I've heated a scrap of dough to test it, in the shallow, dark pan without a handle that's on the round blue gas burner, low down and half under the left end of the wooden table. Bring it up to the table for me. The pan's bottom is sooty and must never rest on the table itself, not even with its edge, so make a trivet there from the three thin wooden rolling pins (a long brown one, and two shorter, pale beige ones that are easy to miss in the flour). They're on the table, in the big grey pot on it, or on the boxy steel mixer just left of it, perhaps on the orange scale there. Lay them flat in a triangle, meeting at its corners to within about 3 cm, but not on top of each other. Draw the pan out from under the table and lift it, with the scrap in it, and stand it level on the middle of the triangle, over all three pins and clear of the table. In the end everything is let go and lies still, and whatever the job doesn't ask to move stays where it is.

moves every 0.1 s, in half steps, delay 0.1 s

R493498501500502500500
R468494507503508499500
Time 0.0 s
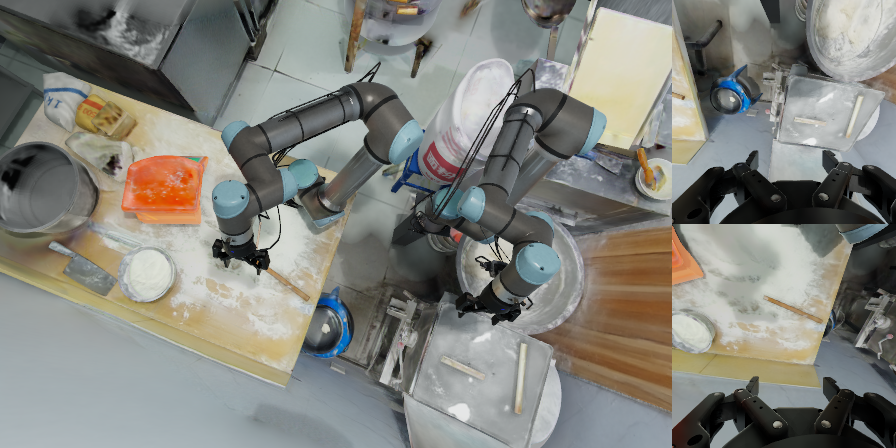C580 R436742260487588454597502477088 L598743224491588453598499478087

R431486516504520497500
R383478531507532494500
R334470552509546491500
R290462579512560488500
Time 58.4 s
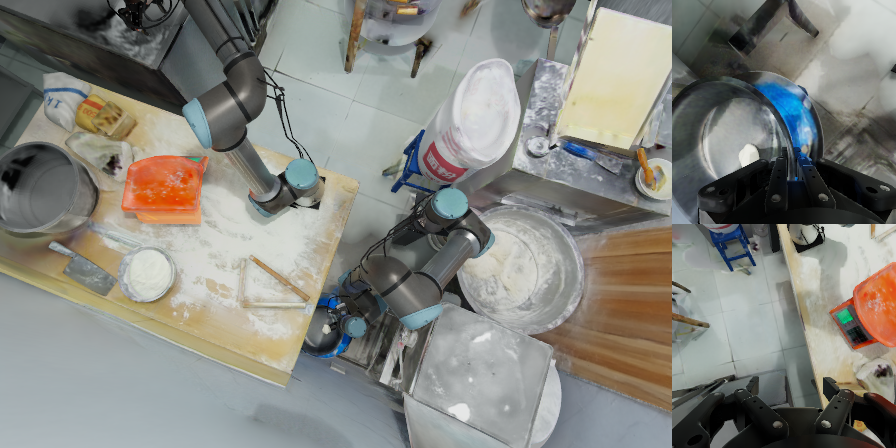C580 R359740456500600500442500418088 L506905205483598497592517535011

hold
L550462473498500504490
L650390436490500511490
L705356423487500514490
L686372435488500512490
L635410458491500509490
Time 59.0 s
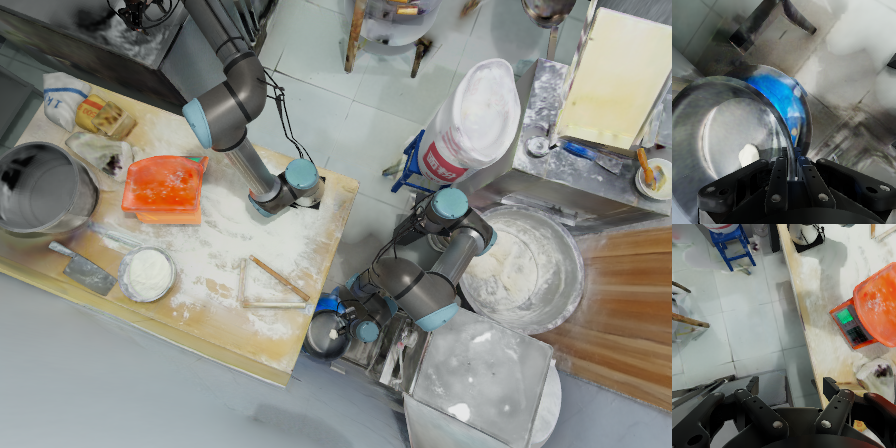C580 R359740456500600500442500418088 L518896200479598494592521534011

L580450480496500505490
L542476491
L521490497
L512496499
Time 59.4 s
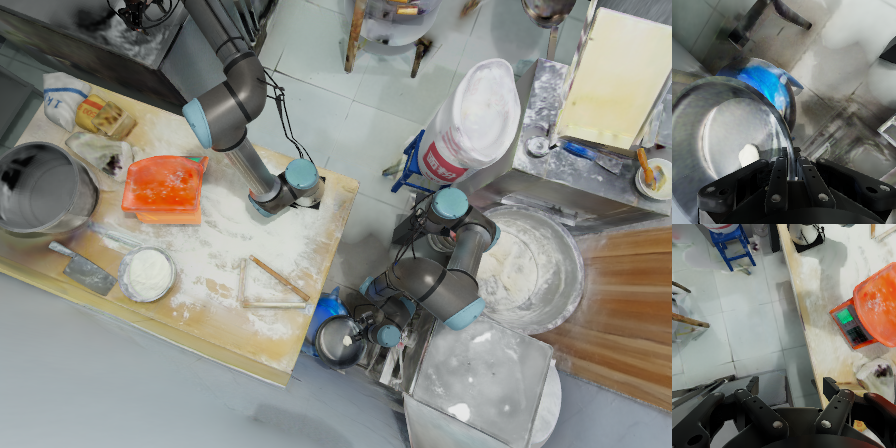C580 R359740456500600500442500418088 L531887196477597491591525533011

L506500501
hold
hold
hold
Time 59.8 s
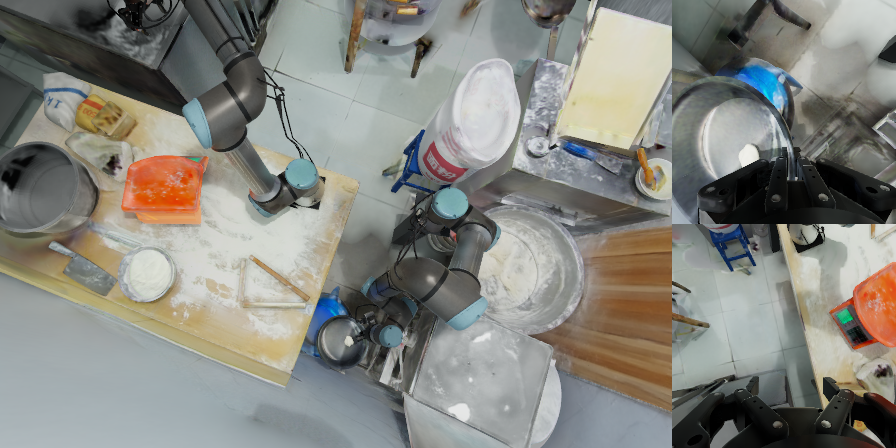C580 R359740456500600500442500418088 L532887196476597491591525533011

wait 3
L496486500
L491448496
L486390493
L483322494
L488266506
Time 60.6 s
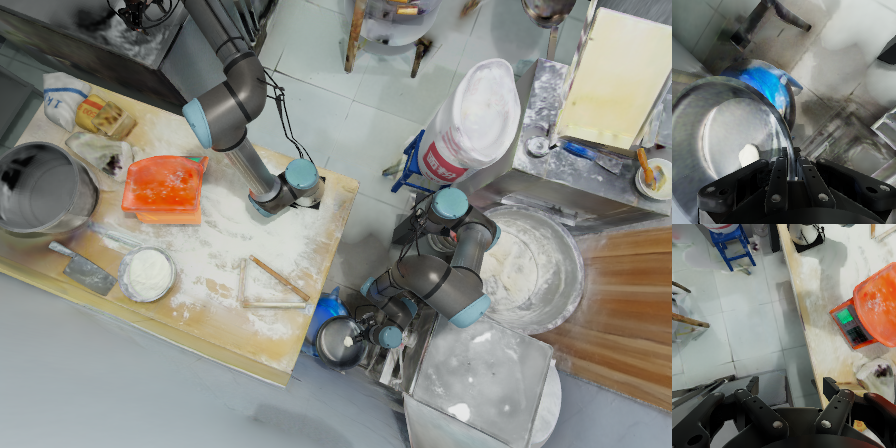C580 R359740456500600500442500418088 L531882195477597492591525533011

L499230521
L504282524
L517278539
L526292548
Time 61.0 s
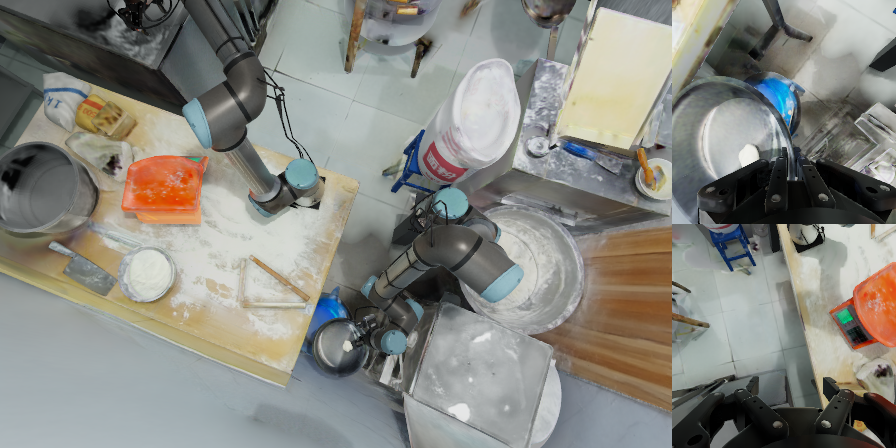C580 R359740456500600500442500418088 L530854196477597492591525533011

L532304553
L532340549
L525390536
L517434524
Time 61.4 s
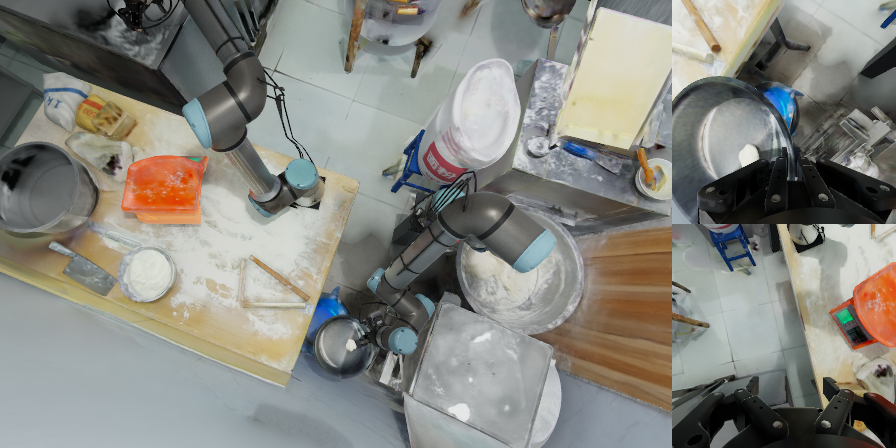C580 R359740456500600500442500418088 L533831202476597492591525533011

L511466514
L507484508
L505492504
L504496502
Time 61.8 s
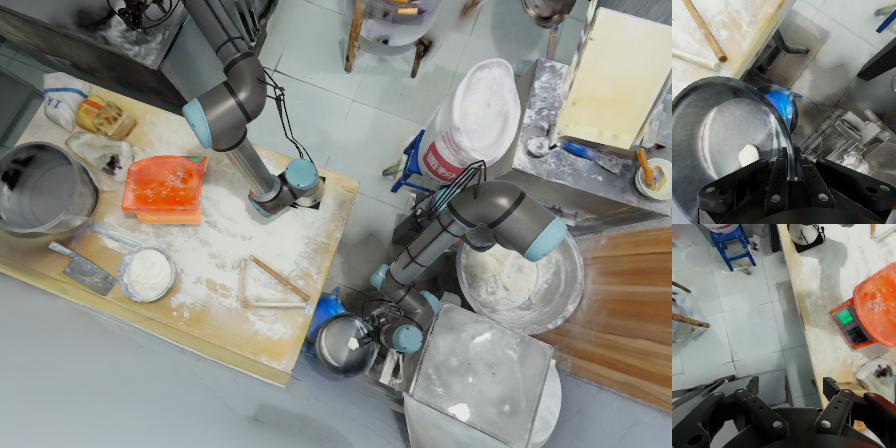C580 R359740456500600500442500418088 L534825204477597492591525533011

hold
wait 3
L474500499500506500490
L411498502500526500490
L317494513500552500490
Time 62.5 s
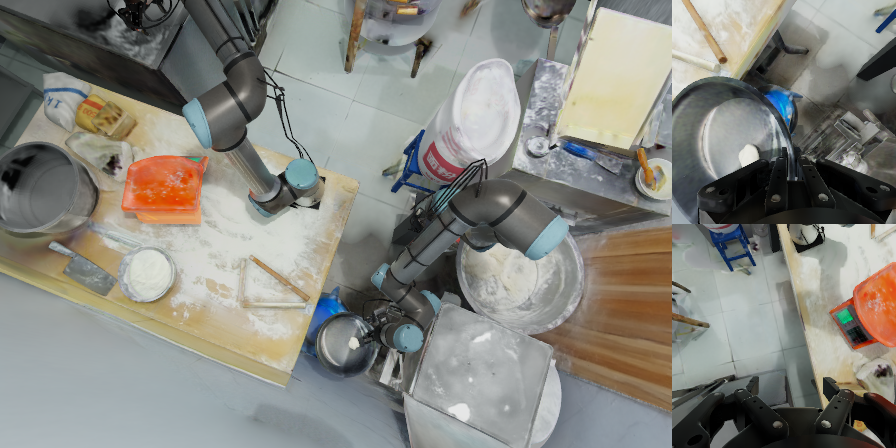C580 R359740456500600500442500418088 L534824204477597492591525533011

L216492538500580500490
L249494538500570500490
L195496574500586500490
L272500565500566500490
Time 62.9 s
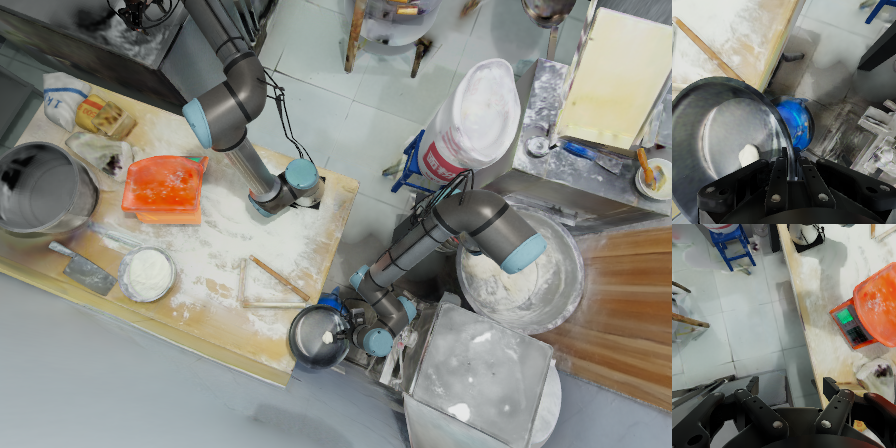C580 R359740456500600500442500418088 L508823206475597498596525509011

L227502603500580500490
L293504586500560500490
L263508617500570500490
L322506595500552500490
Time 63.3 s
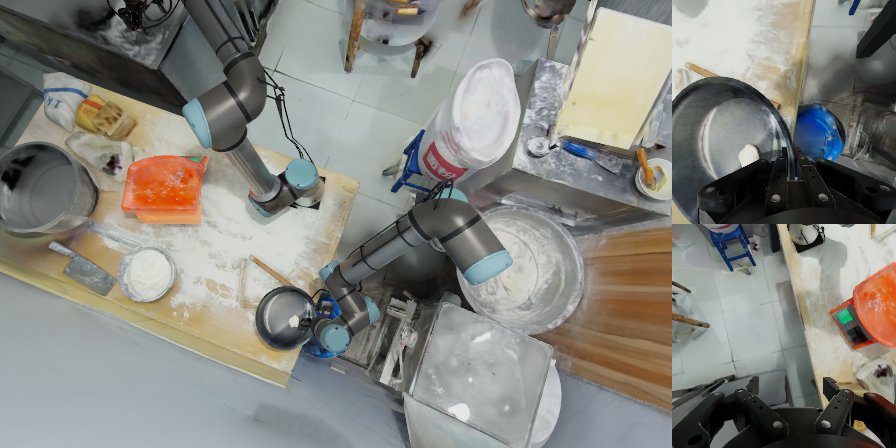C580 R359740456500600500442500418088 L478823216476597505595525480011

L314510611500556500490
L344508601502548501490
L385508578502536501490
L424506553502524501490
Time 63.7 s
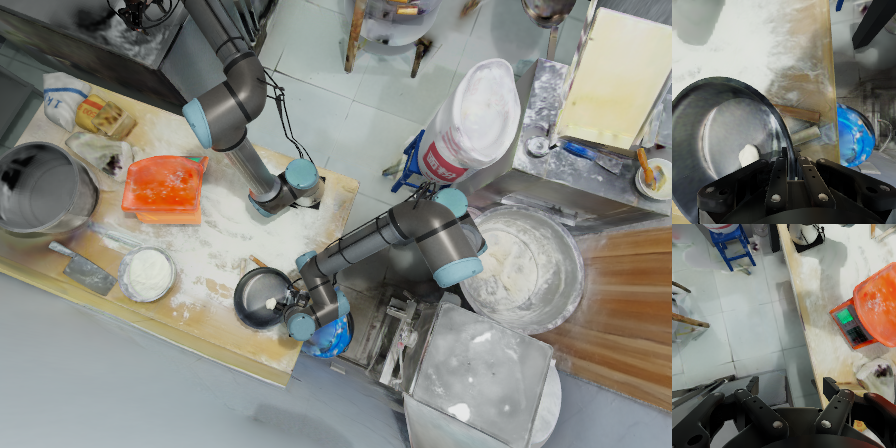C580 R359740456500600500442500418088 L457824228477597510588525459011

L459504531500514500490
L479502517500506500490
L489500508
L493500506
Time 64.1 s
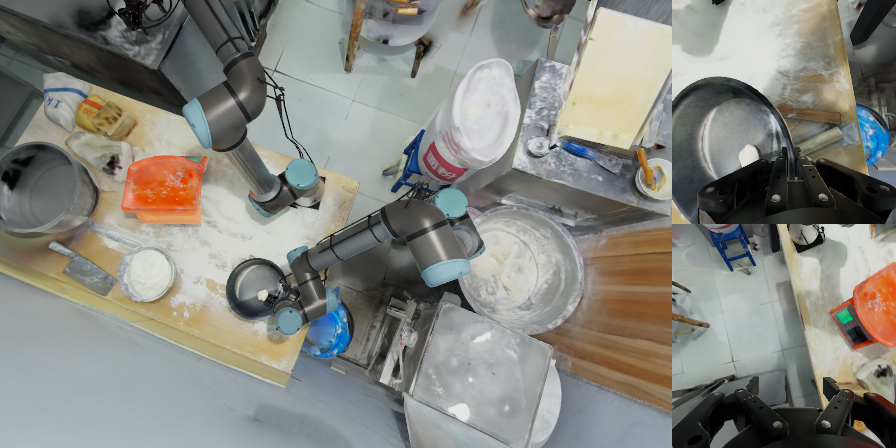C580 R359740456500600500442500418088 L450825233478597512584525452010

L496500503
hold
hold
hold
